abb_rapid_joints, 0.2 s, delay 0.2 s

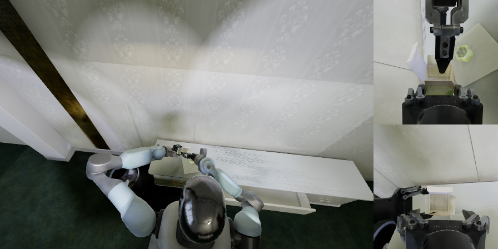R joints -24 66 -20 114 101 -32 64, 512 76 483, 58 48 -66, 23 -87 -43, 94. L joints -37 -34 90 -104 -24 15 14, 555 122 437, 51 -46 -73, -78 10 -61, 57. Camera -76 48 1556, 63 4 -77, 10 -99 3
T_ROB_R: MoveAbsJ [-24.3,66.5,-19.5,113.6,101.3,-31.6,63.5], vmax, fine, tool0;
T_ROB_R: g_MoveTo 93.5;
T_ROB_L: MoveAbsJ [-36.8,-34.1,89.8,-104.3,-24.5,14.7,14.1], vmax, fine, tool0;
T_ROB_L: g_MoveTo 57.1;

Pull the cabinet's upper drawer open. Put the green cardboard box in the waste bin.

T_ROB_R: MoveAbsJ [-20.7,65.5,-22.4,112.6,104.3,-29.1,64.6], vmax, fine, tool0;
T_ROB_R: g_MoveTo 94.7;
T_ROB_L: g_MoveTo 51.9;
